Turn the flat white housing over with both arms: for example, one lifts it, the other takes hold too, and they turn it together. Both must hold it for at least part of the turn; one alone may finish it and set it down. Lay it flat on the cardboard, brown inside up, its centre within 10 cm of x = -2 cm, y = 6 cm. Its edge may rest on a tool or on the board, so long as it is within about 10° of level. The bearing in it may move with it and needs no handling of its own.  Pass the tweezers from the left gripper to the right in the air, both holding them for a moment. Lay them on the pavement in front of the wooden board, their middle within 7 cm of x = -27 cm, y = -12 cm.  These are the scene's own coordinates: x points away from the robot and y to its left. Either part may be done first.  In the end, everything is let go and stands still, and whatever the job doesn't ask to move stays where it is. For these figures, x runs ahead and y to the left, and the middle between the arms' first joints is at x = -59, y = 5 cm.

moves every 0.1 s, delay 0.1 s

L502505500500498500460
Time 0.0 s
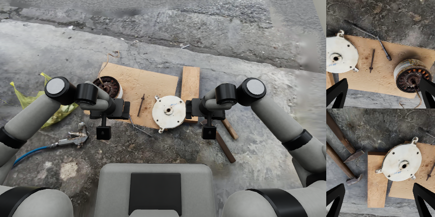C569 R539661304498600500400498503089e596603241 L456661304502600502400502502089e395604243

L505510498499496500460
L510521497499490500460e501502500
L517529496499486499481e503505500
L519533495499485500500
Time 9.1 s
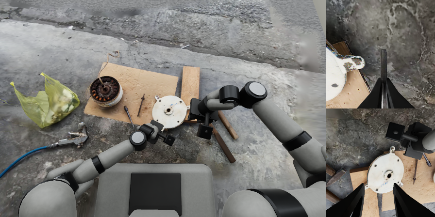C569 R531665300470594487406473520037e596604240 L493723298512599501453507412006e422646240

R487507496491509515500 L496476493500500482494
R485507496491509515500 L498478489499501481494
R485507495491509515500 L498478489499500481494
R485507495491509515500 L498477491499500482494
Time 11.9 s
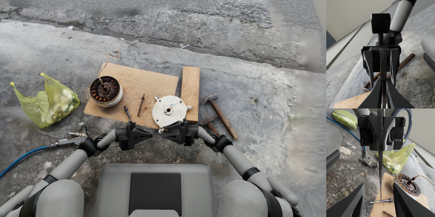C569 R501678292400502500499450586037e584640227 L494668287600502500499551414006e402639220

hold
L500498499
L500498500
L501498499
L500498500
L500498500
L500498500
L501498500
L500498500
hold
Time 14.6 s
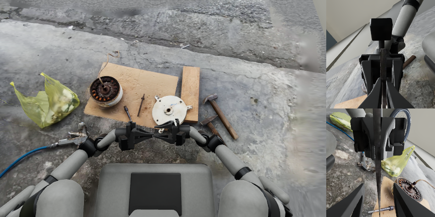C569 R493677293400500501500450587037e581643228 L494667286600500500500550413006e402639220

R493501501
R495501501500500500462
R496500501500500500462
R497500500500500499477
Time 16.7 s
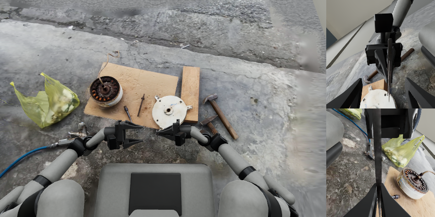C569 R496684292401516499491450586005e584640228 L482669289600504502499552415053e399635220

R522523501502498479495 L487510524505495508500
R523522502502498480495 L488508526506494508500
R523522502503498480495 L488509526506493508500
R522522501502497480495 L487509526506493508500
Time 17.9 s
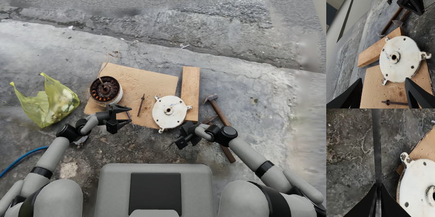C569 R523713293450586497446472580005e592627230 L468682313590534526494569428053e402639224

R520520502502498481496 L493501515503497503500
R518520502502498481496 L495499510502498502500
R519521501501497481496 L498498507
R518520501501497482496 L498499505
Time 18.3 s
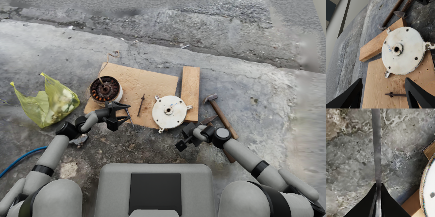C569 R532722294476597498438486577005e591628231 L466683317589537529493571430053e403639225

R512512502501499488495 L498498505
R509512501501500491496 L497499505
R509514501501499491496 L497499505
R508513499500499493496 L497499505
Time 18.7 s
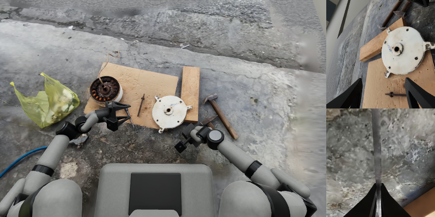C569 R537728294494600500434496575005e588631232 L466683317588537529493571430053e403639225

R503510498499500496496 L498498505
R503510499 L498498505
R502511498 L498499504
R500508498500499499496 L499499503
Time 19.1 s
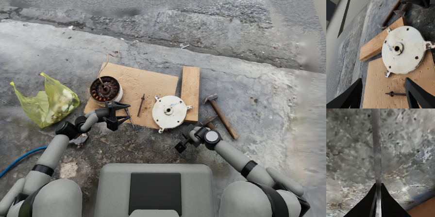C569 R539732295500600500434500576005e586633233 L466683317588537529493571430053e403639226

R499507498 L498499503
R498507499 L498499504
R499508498 L499499503
R498506498 L499499503
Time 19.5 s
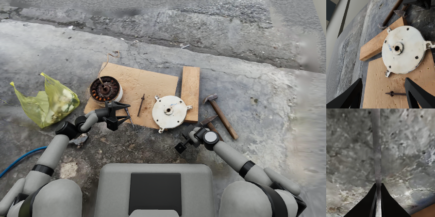C569 R540734295501600500434501575005e585635233 L466683317588537529493571430053e403639226

R498504498500500501525 L499498503
R498504499500500501525 L499498503
R499503498499499500520 L499499503
R500502499 L499499503
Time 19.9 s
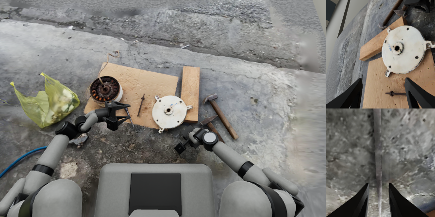C569 R539736294501600500434500575027e584636233 L466683317588537529493571430053e403639226

L499499503
L499499503
L499498503
L499499503
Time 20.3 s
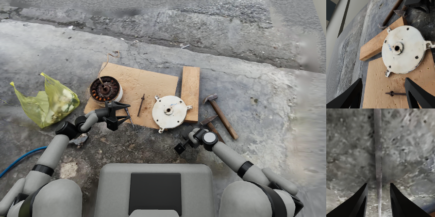C569 R539736294501600500434501575029e584636233 L466683317588537529493571430053e403639226

L499499503
L499498503
L499498503
L499499503
L499499503
L499498503
L499498503
L499498503
L499499503
L499499503
L499499502
L499499502
L499499502
L499499502
L499499502
hold
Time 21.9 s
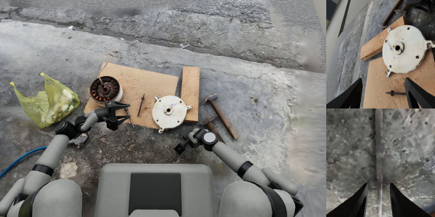C569 R539736294500600499434501575029e584636233 L466683318588537530494571430053e403639226

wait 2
R500495500
R500491500
R500482500501500501523
R500475501502501501523
R499475505505500503513
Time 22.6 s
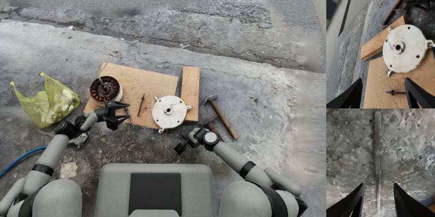C569 R538732294499600501433499574044e586634232 L465683318588537530494572430053e403639226

R497479506507498506500
R493486508511497510500
R491491509513496511500
R489495508513496512500
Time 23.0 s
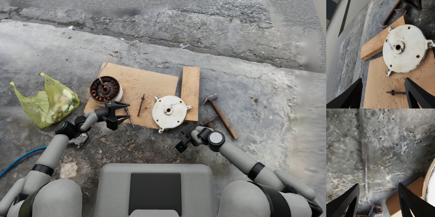C569 R536723299489598514432482571051e590629230 L465683318588537530494572430053e403639226

R489495507513495512500
R489493509514495512500
R489493509514496511500
R489494508514496512500
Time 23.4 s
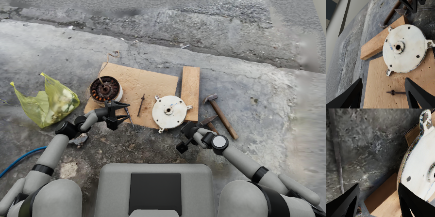C569 R531720303471590532433457560051e592629227 L465683318588537530494572430053e403639226

R488494508513496512500
R491496507512496511500
R490495507511496510500
R491496505509497508500
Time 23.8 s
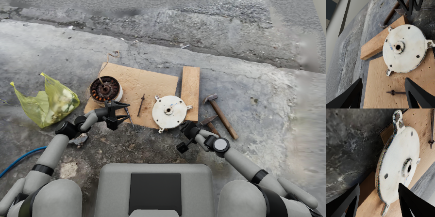C569 R527717308455577546438436546051e591631226 L465683318588537530494572430053e403639226

R492497504507498506500
R493497504506499505500
R494497504505499505500
R495497503505498505500
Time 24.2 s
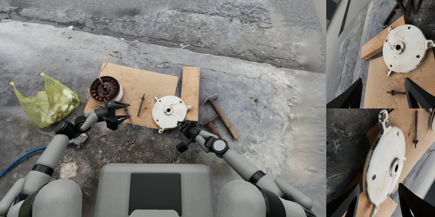C569 R524716310448568552442427537051e590634225 L465683318588537530494572430053e403639226

R496498503505498505500
R495498503504499505500
R496499501502500503500
R498500499
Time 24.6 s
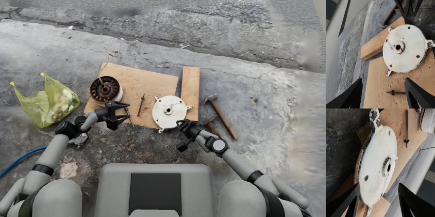C569 R523715311443561555446422531051e588636225 L465683318588537530494572430053e403639226

hold
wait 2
R499502501
R499505501
R498510502
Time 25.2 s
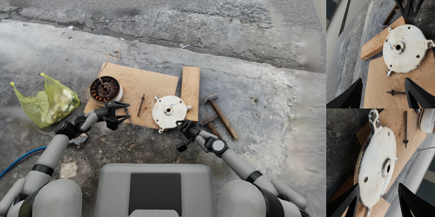C569 R523716311443561555446422531051e587637225 L465683318588537530494572430053e403639226

R497514502
R495517503
R494516504
R492513506
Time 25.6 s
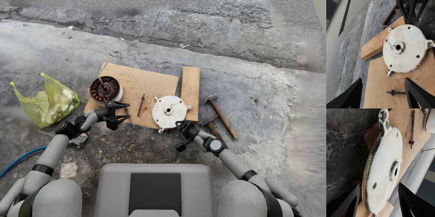C569 R522722312443561556446422531051e584640226 L465683318588537530494572430053e403639226

R490510508
R489507509
R490504510
R492502509
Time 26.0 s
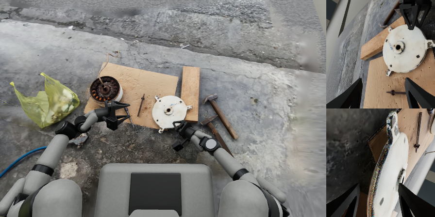C569 R519727314443561555446422531051e579645228 L465683318588537530494572430053e403639226

R494501507
R495501506
R495501506
R495501506
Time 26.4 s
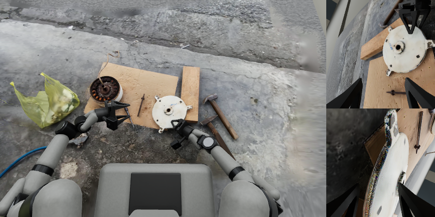C569 R517729316443561555446422531051e576646230 L465683318588537530494572430053e403639226

R495501505
R496501505
R497499503
R498498502
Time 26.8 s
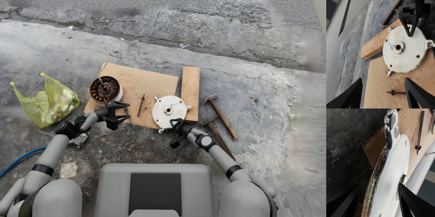C569 R516730317443561555446422531051e574647231 L465683318588537530494572430053e403639226

R499498502
R500499502
R499498502
R499498502
R499498501
R499498501
R500498501
R500499501
hold
R500499501
R499498501
R499498501
hold
R500499501500500500460 L500500500500500500507
R500498501500500500460 L500500500500500500507
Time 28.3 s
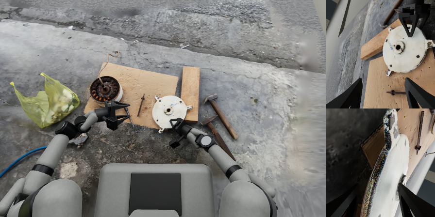C569 R516730318443561555446422531044e574647231 L465683318588537530494572430054e403639226

R501496500500500500463
R502494499500500500468
R501491499499500500469
R502489499498500500471
